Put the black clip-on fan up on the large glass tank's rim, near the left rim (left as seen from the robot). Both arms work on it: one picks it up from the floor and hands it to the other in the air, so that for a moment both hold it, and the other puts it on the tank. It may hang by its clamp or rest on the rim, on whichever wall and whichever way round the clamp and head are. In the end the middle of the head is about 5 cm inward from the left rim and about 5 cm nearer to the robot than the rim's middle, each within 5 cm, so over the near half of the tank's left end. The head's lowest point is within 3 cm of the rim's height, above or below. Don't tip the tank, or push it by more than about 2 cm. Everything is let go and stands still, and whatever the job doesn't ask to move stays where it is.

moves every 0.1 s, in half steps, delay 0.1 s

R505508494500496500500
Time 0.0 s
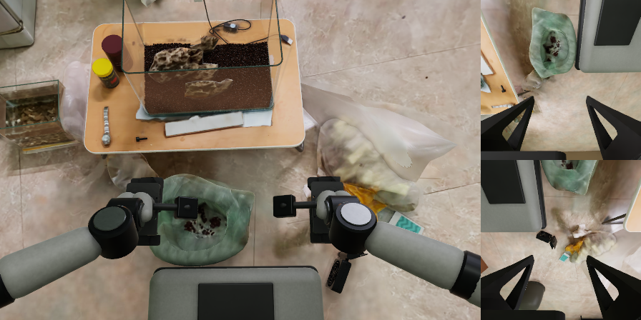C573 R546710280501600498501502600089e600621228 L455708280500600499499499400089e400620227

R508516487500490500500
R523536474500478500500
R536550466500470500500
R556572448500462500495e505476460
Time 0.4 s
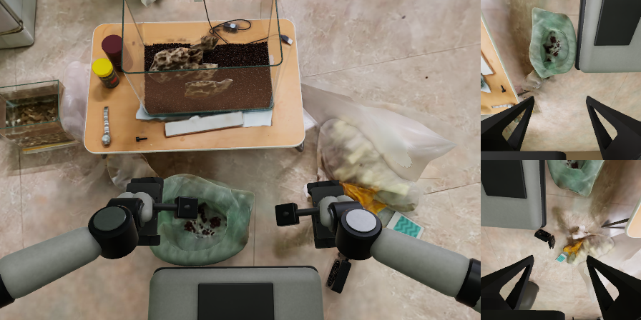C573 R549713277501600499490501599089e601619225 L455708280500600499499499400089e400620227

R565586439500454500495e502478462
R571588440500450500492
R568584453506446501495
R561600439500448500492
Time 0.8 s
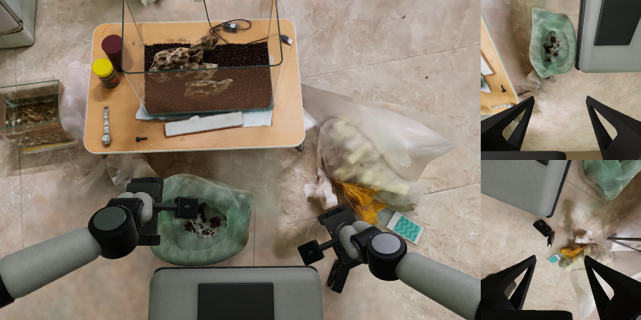C573 R562730267501600501457500590080e602617219 L455708280500600499499499400089e400620227

R555610426496448502495
R545612443498448502492
R532616447498448502495
R517622454498452504492
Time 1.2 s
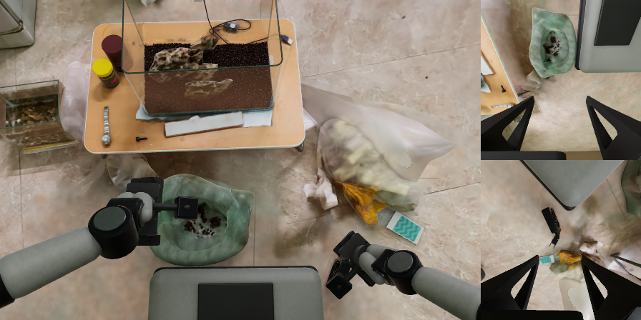C573 R576751256503600502428501569070e602625221 L455708280500600499499499400089e400620227

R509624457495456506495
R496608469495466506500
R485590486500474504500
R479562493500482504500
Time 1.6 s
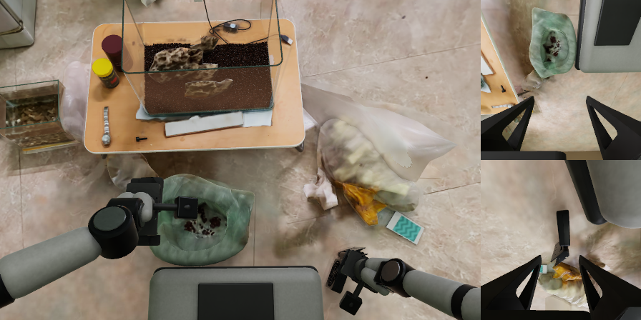C573 R582773250503600501412502548063e600640227 L455708280500600499499499400089e400620227

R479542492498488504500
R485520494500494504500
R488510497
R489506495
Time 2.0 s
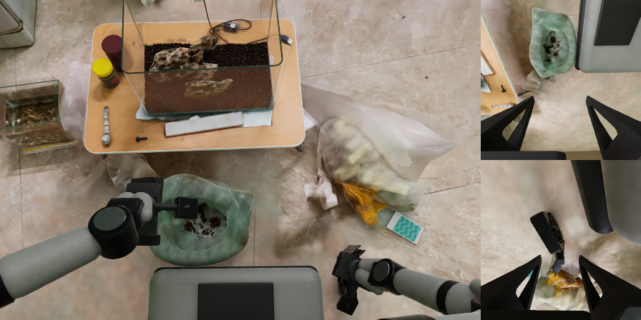C573 R580779250502600501409501542063e598647229 L455708280500600499499499400089e400620227

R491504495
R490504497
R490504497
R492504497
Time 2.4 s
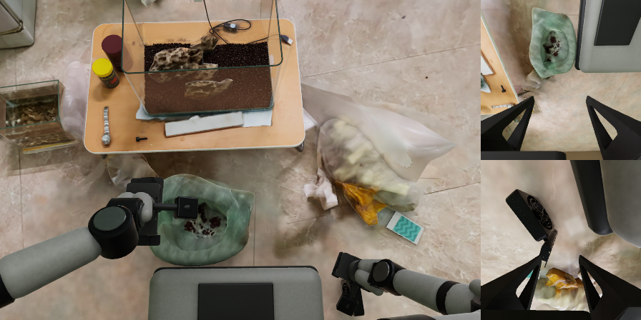C573 R580780250501600501409501542063e598647229 L455708280500600499499499400089e400620227

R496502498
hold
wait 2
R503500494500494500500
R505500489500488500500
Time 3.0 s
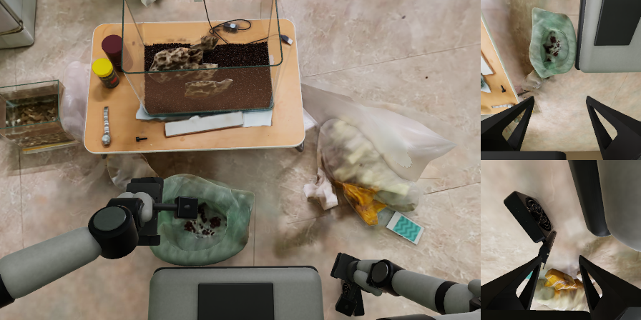C573 R579780250501600501409500541063e597647229 L455708280500600499499499400089e400620227

R515500474498476500500
R521498456498466500500
R533498441498452498500
R539496440500442498500
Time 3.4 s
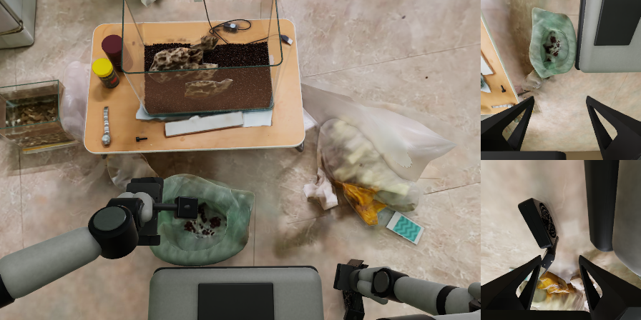C573 R580781243499600501402499521063e597648229 L455708280500600499499499400089e400620227

R542524449500454498500
R532552463500468498500
R510562485500484500500
R481560492500494504500
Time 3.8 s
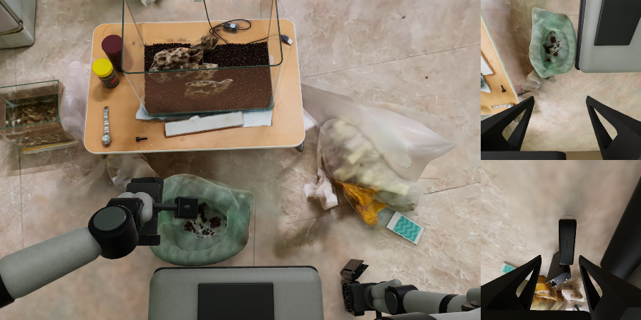C573 R590788233502600500401502490063e595653229 L455708280500600499499499400089e400620227

R484554500500500502495
R496550498500500500495
R497538494500500502492
R493530495500500502495
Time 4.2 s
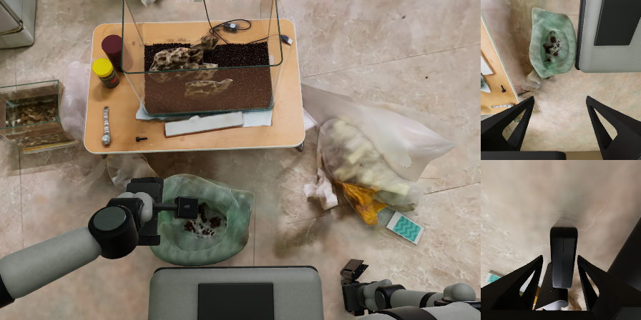C573 R588797234501600501401501490057e591661229 L455708280500600499499499400089e400620227

R494516497500500502460
R496506502500500500460
R498500500500500500462
R500500500500500500472
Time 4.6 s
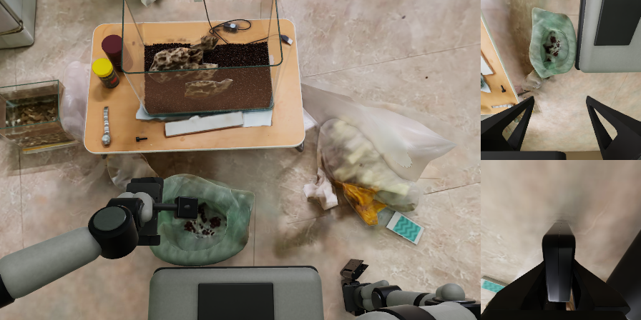C573 R587800233500600500401500490030e590665229 L455708280500600499499499400089e400620227

R500500500500500500472
R502500500500500498472
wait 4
R500490502
R500478502
R498448500
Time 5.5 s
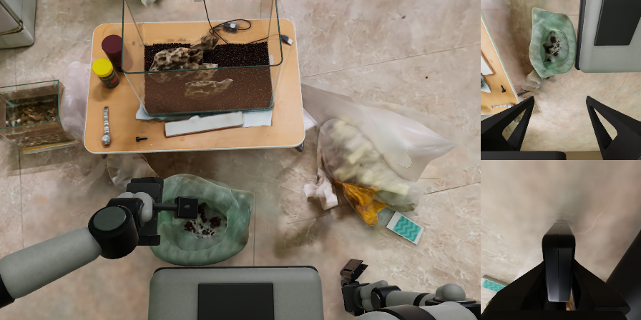C573 R585799232500600500401500489030e591661229 L455708280500600499499499400089e400620227

R511422505
R518394522506504499490 Le507480505
R514378536510504499490 Le509478505
R506370549516506500490 L499496508
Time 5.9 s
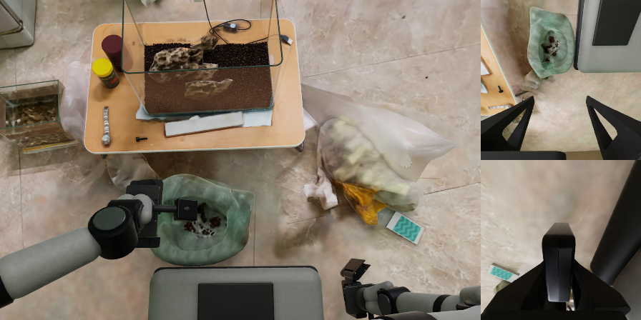C573 R584784234499600502401499489030e596649228 L454708279500600497500497400089e401619227

R505370563520508500490 L503498506
R499372564522506501490 L502502496
R494374568524504499490 L500502496
R476382568525494493490 Le510480503
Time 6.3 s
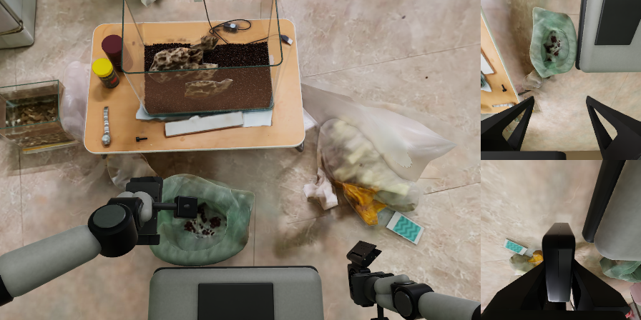C573 R582759244497599515400499492030e601627222 L455708280500600499500499400089e401617228

R462388568525486489490 Le511478505
R442394568526476485490 L501490510502504498500
R434400569528472481490 L507488511503508494500
R424408568529468477490 L507478511503518490492
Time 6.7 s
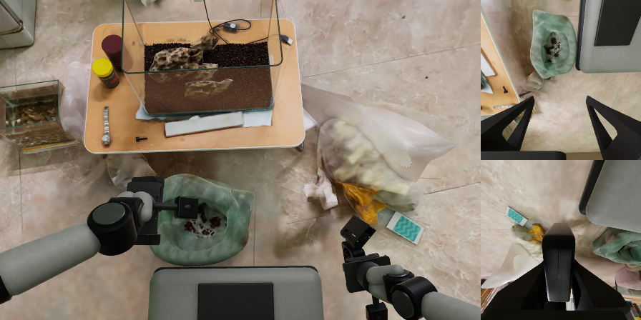C573 R572737257503595532402510480030e601613214 L456707281502600499497499400089e402615227

R418414567527464475490 L506468517504526484492
R410420566527460473490 L507454527508534481492
R398422567527456473490 L507450529509538477500e502460468
R392426562526454471490 L508446531507540475494e503466476
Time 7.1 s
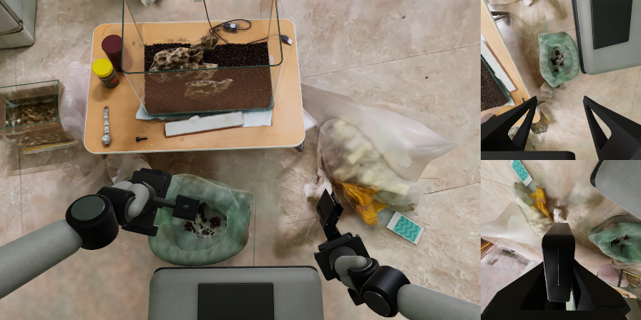C573 R556721269510586550414533461030e598609217 L460700285515599502474506404079e401611223

R390428564528452469490 L510442535507540475500
R388428566528450469490 L516444532507540473493
R386432559526450469490 L519448526505540470495
R385432557526452469490 L517448526505540472494
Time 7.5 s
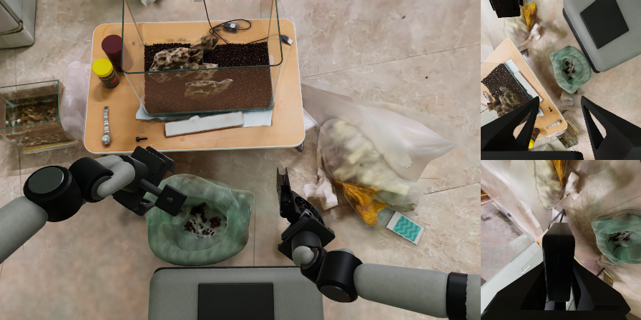C573 R535707282510573568441559445030e592609232 L464687293534594501447520418070e401608222

R385432555526452469490 L521448529505542472500
R387434555526452467490 L529446528505544470494
R395434558526454467490 L529448528504544468495
R408444548521460472490e412462544 L528454523503538472493
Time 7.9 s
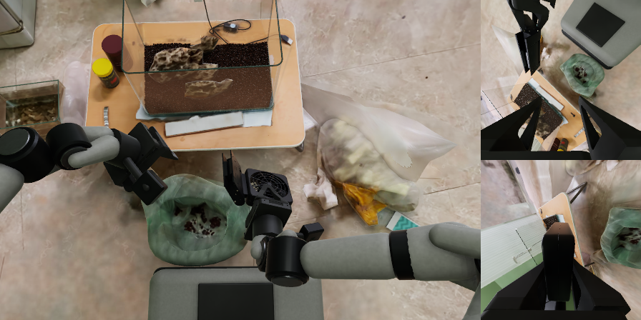C573 R513694293500558581476579443030e578608248 L467676299549587493429536440062e402611228

R423452539519468478490e426462528 L526460521503530476500
R449468526512478483490 L523472511502522482494
R468480516507486491490 L515480510501512488500
R487488509505494494490 L510488501499506494500
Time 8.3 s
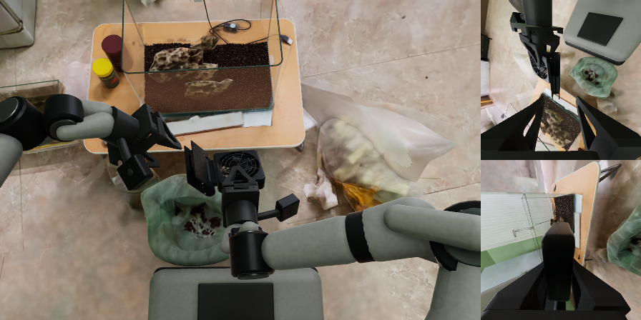C573 R500687299491550586498586450030e565603254 L470670303557581486423546456053e404617236

R495492506 L508490501
R500496504 L506492499
R502494504 L506492499
R502494504 L506492499
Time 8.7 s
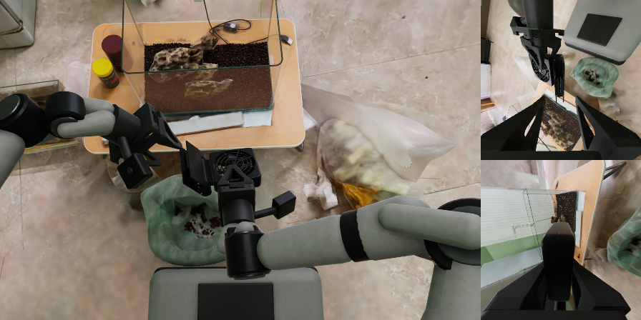C573 R499686300490549586501587451030e564602255 L471669303557580485423547457052e404618237

R502494504 L506492501
R500496504 L504496500
L502496500
hold
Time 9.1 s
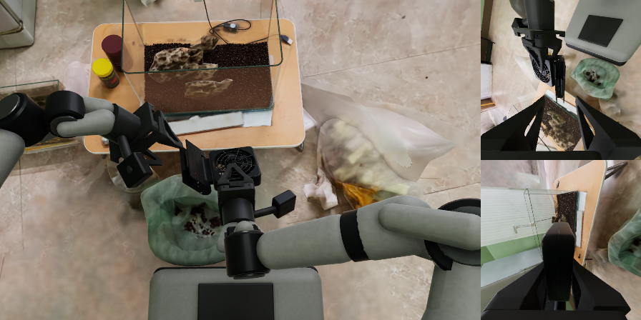C573 R499686300490549587501587451030e564602255 L471669303559580484423548457052e404618237

hold
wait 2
L508508499498500498500
L516518498496502498500
L533542494
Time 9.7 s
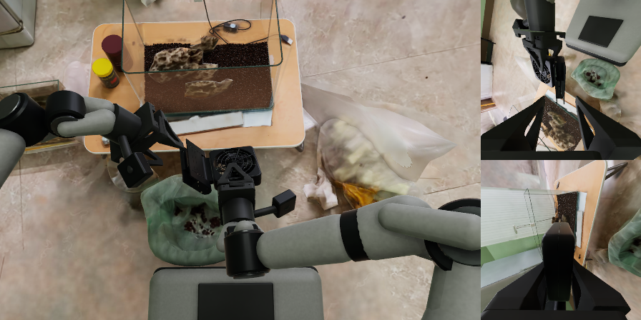C573 R499686300491549587501587451030e564602255 L472669303559579483424548457052e405618238

L545562491496502498500
L546562485494502497495
L544548485496502498495
L531534490500500500490
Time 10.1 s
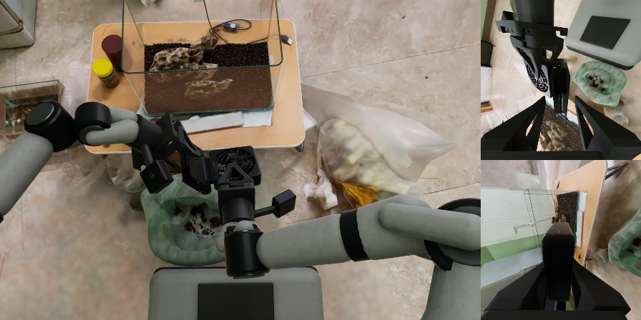C573 R499686300490549587501587451030e564602255 L479680302560578481424548456049e406623241

L525526491500500500493
L513514495500500500460
L506506497500500500460
L502500498500500500475
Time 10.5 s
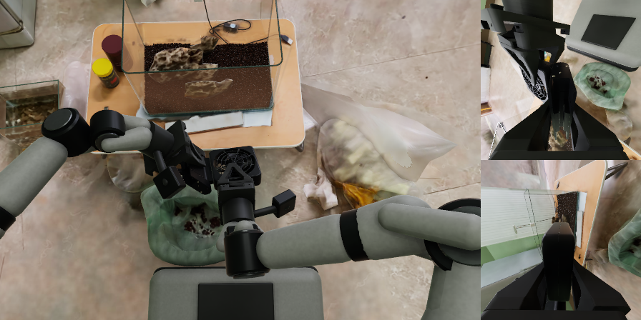C573 R499685300491549587501587451030e564602255 L483684301560578481424548456021e406626242

L504500498500500500480
L504500498500500500480
L504500498500500500480
hold
hold
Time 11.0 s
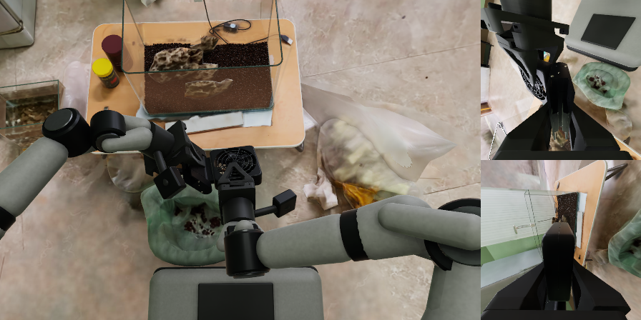C573 R499686300491549587501587451030e564602255 L483684301559578481424547456021e406626242

hold
hold
R502500500498500500527
R500500500498498502527
R502500500500500502524
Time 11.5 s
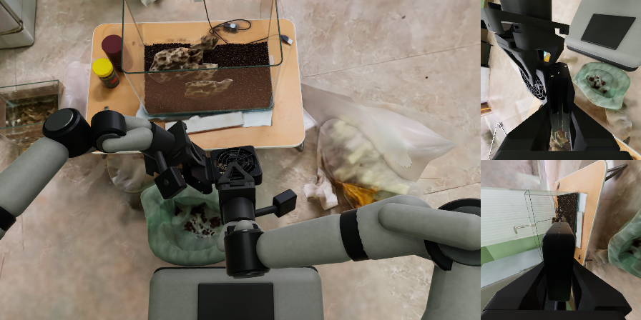C573 R499685301491549587502587451040e564602255 L483684301559578481423547456021e406626242

R504504496498500500506
R504504496
R502504498
hold
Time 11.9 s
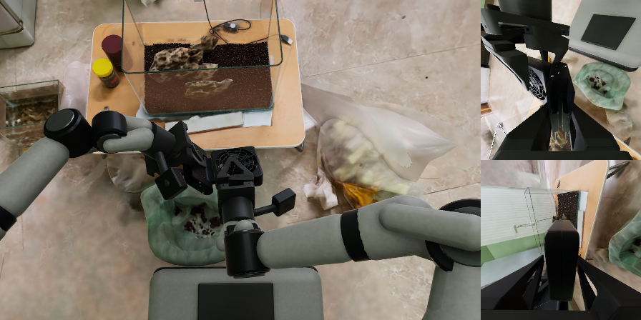C573 R498685301490549587501587451055e564602255 L483684300559578481423547457022e406626242

R503496490
R502492482
R505478460502500500509
R508466447502502500509
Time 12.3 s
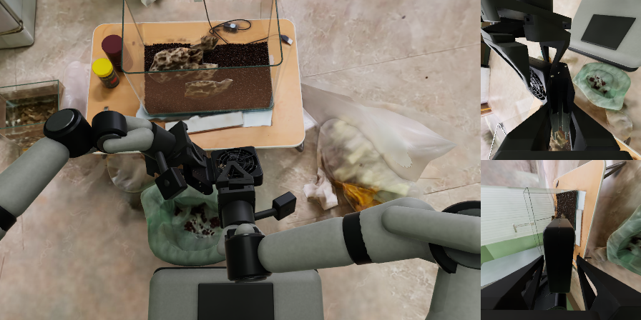C573 R498684298489549586501587451056e565600253 L483684300559578481423548457022e406626242

R509462437500500500516 L493494505502498500490
R511462443502500498512e500452466 L487488511504494500490
R509470461502500498518e493458471 L471476525508488503490
R505478476502500498512 L457462537513482508490
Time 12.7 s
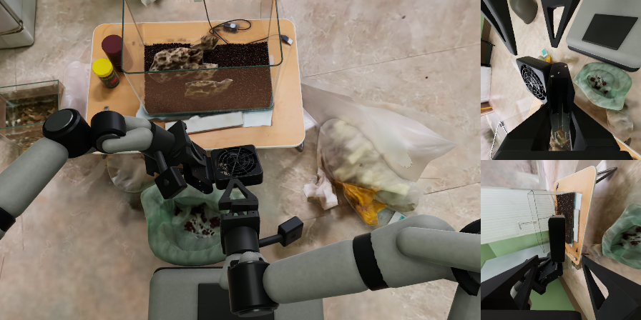C573 R500677285489550586501587450076e566594249 L483683301560578483425548455022e406625241

R505490491502502500507 L441442558521476508490
R502496498 L430434568525472511490
L416438579525466513490
Re491486491 L414442583525464513490
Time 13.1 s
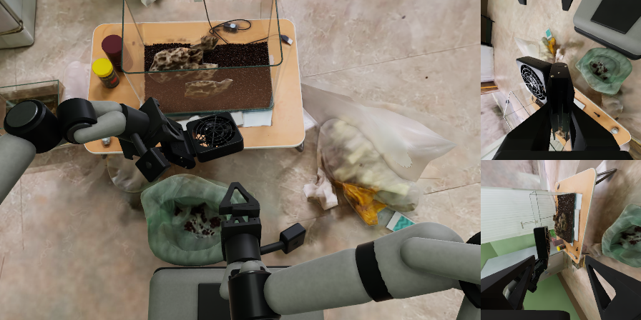C573 R500675283490549587501587451084e565591246 L470672315556582507432551448022e404617236

Re489484491 L413454589527464513490
L408464596527462513490
L410486598525464511490
L414502599525466511490
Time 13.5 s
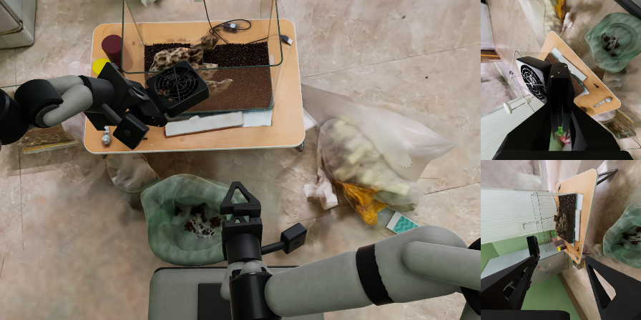C573 R501675283490548587501588452084e564589245 L455665331546583531440555442022e403614234

L425516592523468511490
Re489484491 L440528584519472508490
Re487482488 L456532563513480506490
L467536544509486505490
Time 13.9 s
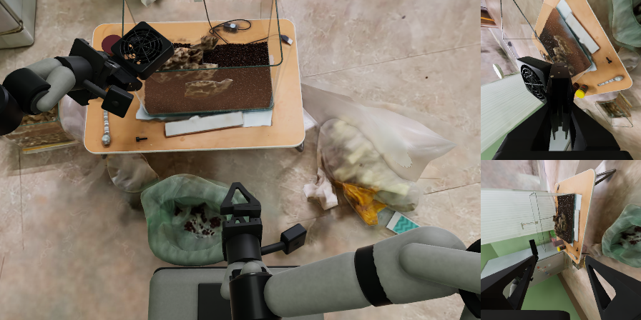C573 R501676283490549587501587451084e564589245 L440669349531579552449560438022e404618237

L483530522506494503490
L493520511
L493506507
Re493490493 L493498505
